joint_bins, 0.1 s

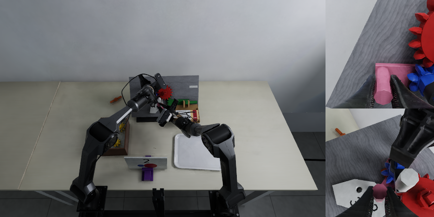R joints 37 122 -58 -17 -49 -32, 450 7 142, 73 66 -18, 59 -47 66, 16. L joints -37 123 -106 41 43 2, 528 67 203, 76 5 -64, -54 -50 -68, 19. Camera -168 -41 1030, 56 3 -83, 4 -100 -1

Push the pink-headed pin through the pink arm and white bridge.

128 129 127 128 128 128 0 128 128 128 128 128 128 0
